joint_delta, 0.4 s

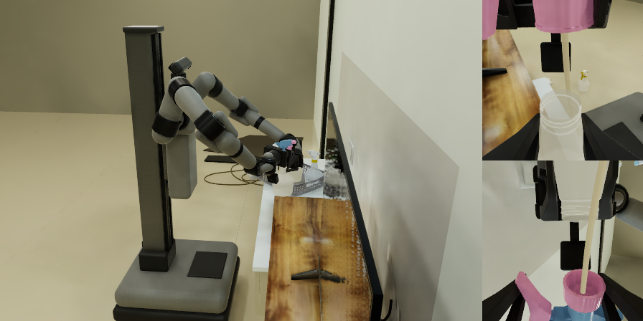R joints -68 48 -99 -104 -116 37 5, 452 29 309, 46 89 -5, -89 46 4, 62. L joints -42 42 -56 -75 47 -26 -87, 446 53 226, -42 -88 -22, -91 42 2, 34. Torso joints 338. Base. Camera 453 -1679 892, -10 93 -34, 99 11 0

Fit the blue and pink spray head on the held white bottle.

R509463504540488517502459 L493498492505503497501466 B500500500
